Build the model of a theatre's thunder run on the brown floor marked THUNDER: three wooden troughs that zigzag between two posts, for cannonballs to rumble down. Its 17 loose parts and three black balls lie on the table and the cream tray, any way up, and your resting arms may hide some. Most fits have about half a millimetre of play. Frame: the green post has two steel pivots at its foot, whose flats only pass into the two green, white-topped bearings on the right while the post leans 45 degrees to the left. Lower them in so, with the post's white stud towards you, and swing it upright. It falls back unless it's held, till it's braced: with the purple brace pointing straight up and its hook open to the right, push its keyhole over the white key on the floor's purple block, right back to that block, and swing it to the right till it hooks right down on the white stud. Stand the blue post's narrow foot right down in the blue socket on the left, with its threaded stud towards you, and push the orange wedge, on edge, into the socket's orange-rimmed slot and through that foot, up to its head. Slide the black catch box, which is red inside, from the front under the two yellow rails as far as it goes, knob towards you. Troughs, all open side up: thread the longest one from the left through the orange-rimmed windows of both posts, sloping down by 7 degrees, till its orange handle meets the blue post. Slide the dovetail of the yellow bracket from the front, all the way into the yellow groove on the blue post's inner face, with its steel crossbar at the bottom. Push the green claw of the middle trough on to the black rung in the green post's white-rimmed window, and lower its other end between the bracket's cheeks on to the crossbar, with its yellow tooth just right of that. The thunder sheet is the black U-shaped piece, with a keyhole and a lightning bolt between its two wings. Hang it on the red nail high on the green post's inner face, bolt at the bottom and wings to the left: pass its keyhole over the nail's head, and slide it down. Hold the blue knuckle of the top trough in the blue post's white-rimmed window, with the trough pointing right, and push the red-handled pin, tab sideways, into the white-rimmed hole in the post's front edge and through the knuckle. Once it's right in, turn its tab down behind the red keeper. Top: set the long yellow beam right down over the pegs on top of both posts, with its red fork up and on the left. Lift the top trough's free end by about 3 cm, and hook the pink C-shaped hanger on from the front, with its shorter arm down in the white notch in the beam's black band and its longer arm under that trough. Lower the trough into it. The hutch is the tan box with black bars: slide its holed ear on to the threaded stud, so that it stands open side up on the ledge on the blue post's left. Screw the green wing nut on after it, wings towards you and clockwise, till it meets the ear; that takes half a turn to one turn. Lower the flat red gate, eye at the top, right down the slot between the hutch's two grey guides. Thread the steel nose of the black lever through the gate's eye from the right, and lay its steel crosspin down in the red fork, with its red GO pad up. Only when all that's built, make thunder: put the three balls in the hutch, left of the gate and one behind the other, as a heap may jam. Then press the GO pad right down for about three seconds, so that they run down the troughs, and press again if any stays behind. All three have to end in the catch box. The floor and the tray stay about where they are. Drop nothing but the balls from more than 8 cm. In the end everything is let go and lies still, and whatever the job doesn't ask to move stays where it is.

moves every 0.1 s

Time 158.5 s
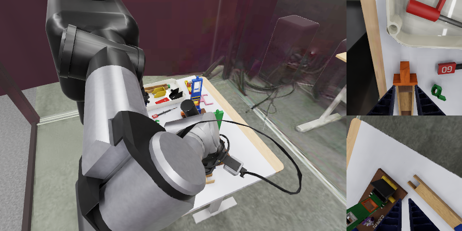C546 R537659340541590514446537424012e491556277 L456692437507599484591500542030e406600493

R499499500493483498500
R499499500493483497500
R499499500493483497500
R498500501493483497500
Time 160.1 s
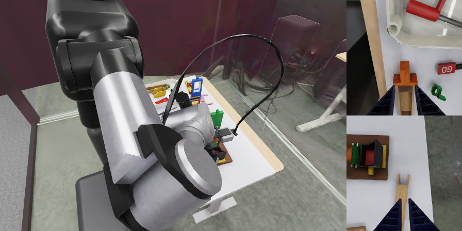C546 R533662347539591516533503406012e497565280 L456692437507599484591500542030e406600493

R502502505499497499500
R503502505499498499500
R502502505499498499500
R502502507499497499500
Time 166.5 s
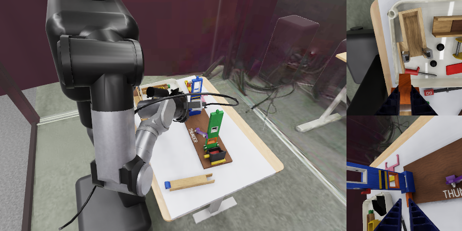C546 R520664421553558562508570429012e467617312 L445674474503599489594501534016e405556510

R491511529512503503500 L514495537502502499490
R495512526511503503500 L517496537
R495514525511502504500 L519496536502501500490
R496513525511502503500 L520496536503501500490
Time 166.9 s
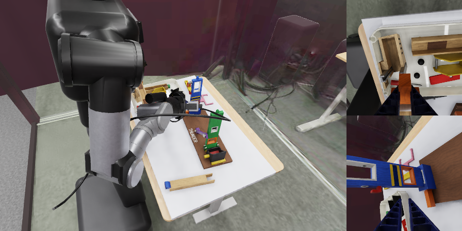C546 R518667433553548570503582442012e460620320 L451673488502599490595501531016e408553511

R496514521510502503500 L521496535503501500490
R497515518510502503500 L522497532502501500490
R498515515509502503500 L524497532501501500490
R498513510506501503500 L526497530501501500490
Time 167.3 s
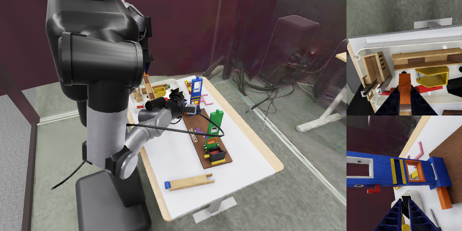C546 R518672440553540575498589454012e456621328 L459672500501600492596501529016e410556511

R499509505503500502500 L528498529502501499490
R500506505503500501500 L528498528
R500503504 L529497526501501500490
R500502501 L531497525
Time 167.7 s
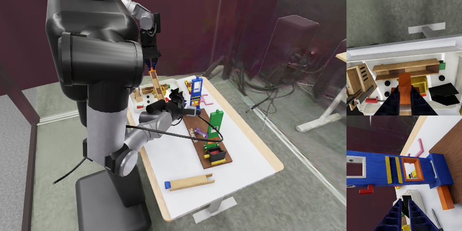C546 R518674442553538576497590457012e455622330 L469672510501600493596501527016e416564512

L533497523
L533498522501500500490
L535498519
L534498518501501499490
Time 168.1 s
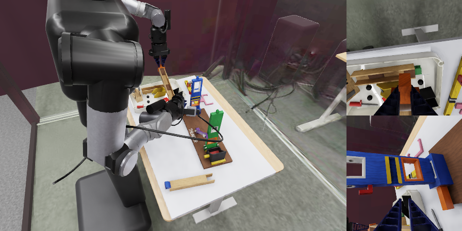C546 R518674442553538576497590457012e455622330 L483671518501600494597501526016e426572511

L533498516
L535499514
L534499511
L521498508
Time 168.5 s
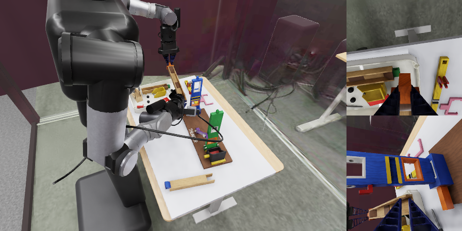C546 R518674442553538576497590457012e455622330 L496671523501600494597500525016e438577508

L517498506
L517500505501500501490
L519499503
L515499504
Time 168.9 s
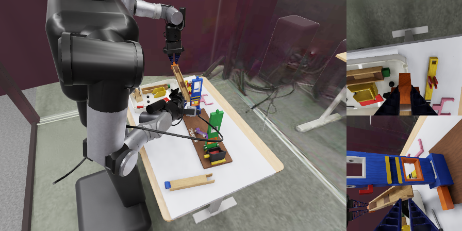C546 R518674442553538576497590457012e455622330 L502671524500600495597501525016e446579506

L512499504
L509499502
L508499502
Re505500497 L507499502
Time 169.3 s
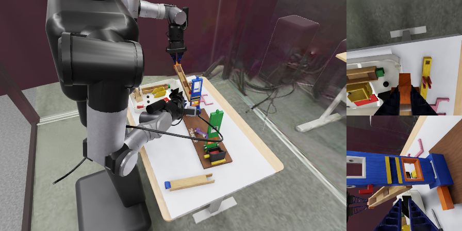C546 R518674442553538576497591458012e456622330 L506671525500600495597501525016e451580504

Re506500497 L507499501
L506499501
L506500501
L503499501
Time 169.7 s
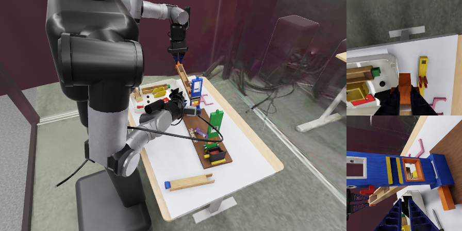C546 R518674442553537576497591458012e457622330 L508671525500600495597501525016e454580502

hold
hold
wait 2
L500500499
L501500497
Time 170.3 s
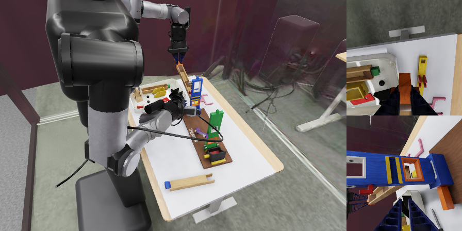C546 R518674442553538576497590457012e457622330 L509671524501600495597501525016e454580502

L501501495
L500502494
L500502494
L501502494
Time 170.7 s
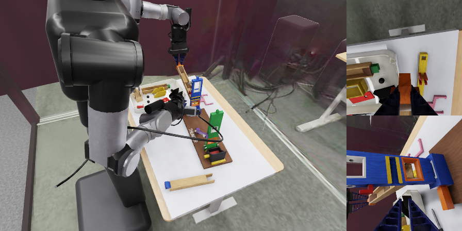C546 R518674442553538576497590457012e457622330 L509671522500600495597501525016e453580502

L501501494
L502501493
L502502494
L501502494
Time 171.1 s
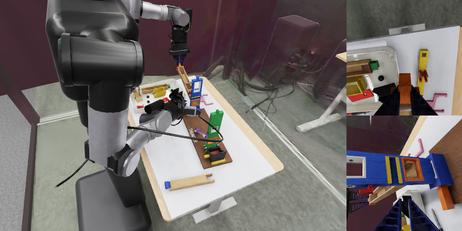C546 R518674442553538576497590457012e457622330 L510672520500600495597501526016e453580502

L501502495
L501501495
L501502495
L501502495
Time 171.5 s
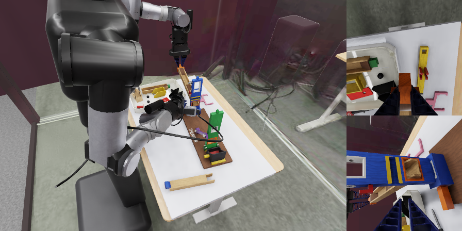C546 R518674442553538576497590457012e457622330 L511672518500600495597501525016e452581503

L501502495
L501502495
L501501497
hold
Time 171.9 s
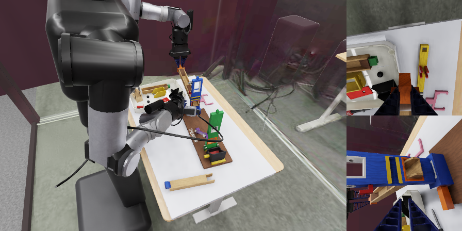C546 R518674442553538576497590457012e457622330 L511672516500600495597501525016e452581503

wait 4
L500501497
L501502495
L501502494
L502501493
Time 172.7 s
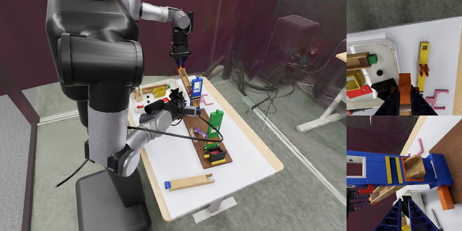C546 R518674442553538576497590457012e457622330 L511672514500600495597501526016e452581502

L502501493
L501501493
L501502493
L501501495
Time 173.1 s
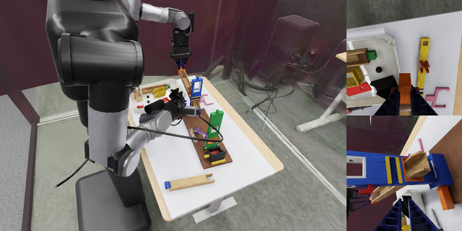C546 R518674442553538576497590457012e457622330 L512673512501600495597501526016e452582502

L501501494
L501501493
L501502494
L501502494
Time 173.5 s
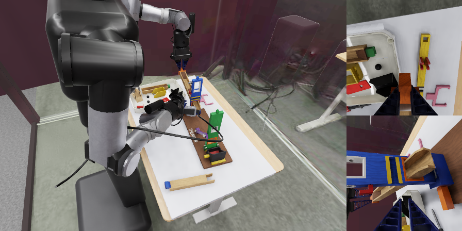C546 R518674442553538576497590457012e457622330 L513673510501600495597501526016e452582502

L501501493
L502501493
L502501494
L501501494
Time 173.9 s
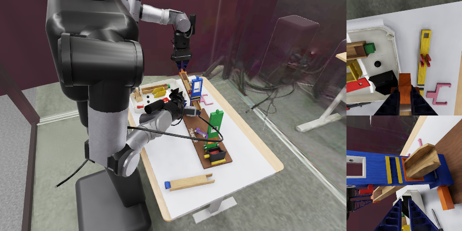C546 R518674442553538576497590457012e457622330 L513673507500600495597501526016e452582502

L501501494
L501501493
L502501493
L502501493
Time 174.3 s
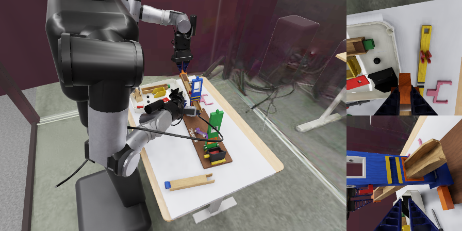C546 R518674442553538576497590457012e457622330 L514674505500600495597501526016e452583502

L501501494
L502501493
L501501494
L501501493
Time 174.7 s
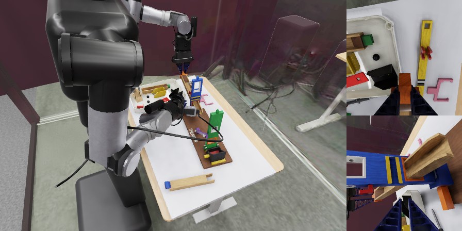C546 R518674442553538576497590457012e457622330 L515674502501600495597501526016e453583501

L501501494
L501501494
L501501494
L502501493
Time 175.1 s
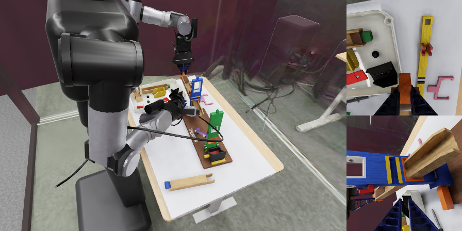C546 R518674442553538576497590457012e457622330 L515674500501600495597501526016e453584501

L502501493
L502501494
L502500494
L502500493
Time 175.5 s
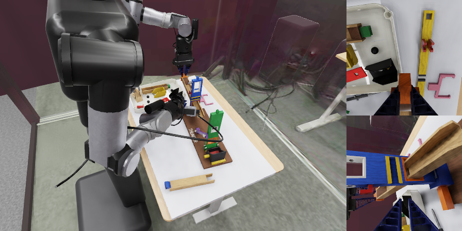C546 R518674442553538576497590457012e457622330 L516675498500600495597501526016e453584500

L502500493
L502500493
L502500494
L502500494
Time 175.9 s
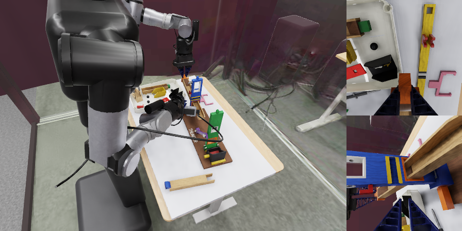C546 R518674442553538576497590457012e457622330 L516675495501600495597501526016e454585500

L502500494
L502500494
L502500494
L502500493
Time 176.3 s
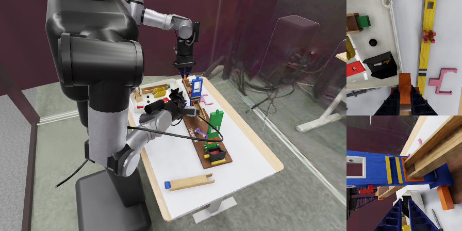C546 R518674442553538576497590457012e457622330 L517676493501600495597501526016e454585499

L502500493
L502500494
L502500494
L502500494
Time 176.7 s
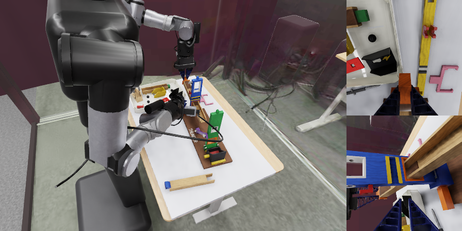C546 R518674442553538576497590457012e457622330 L517676490501600495597501526016e455586499

L502500493
L502500493
L502500494
L502499494
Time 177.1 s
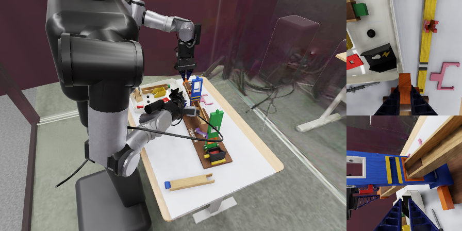C546 R518674442553538576497590457012e457622330 L518676488500600495597501526016e455586498

L503499493
L503500494
L502500494
L502500494
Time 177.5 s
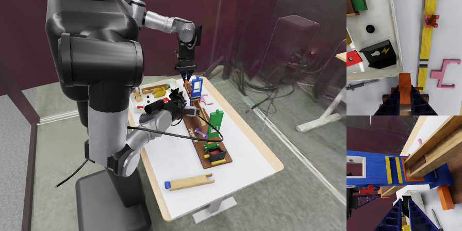C546 R518674442553538576497590457012e457622330 L519677486500600495597501526016e456587498

L502500493
L502500494
L502500494
L502500494
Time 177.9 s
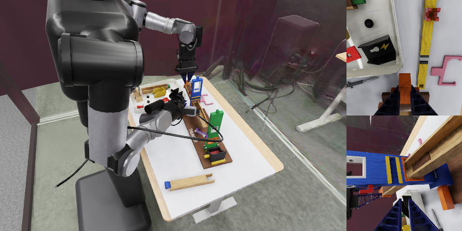C546 R518674442553538576497590457012e457622330 L519677483501600495597501526016e457587497

L502500494
L503500493
L502500494
L502500494
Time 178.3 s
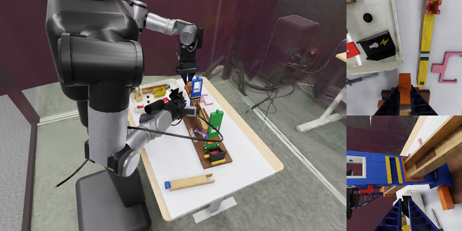C546 R518674442553538576497590457012e457622330 L520677481500600495597501526016e458588496

L502500494
L502500493
L502500493
L503500493
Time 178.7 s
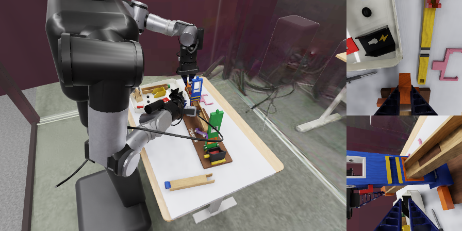C546 R518674442553538576497590457012e457622330 L521678478500600495597501526016e458589495

L502500494
L502499495
L502500494
L502500493
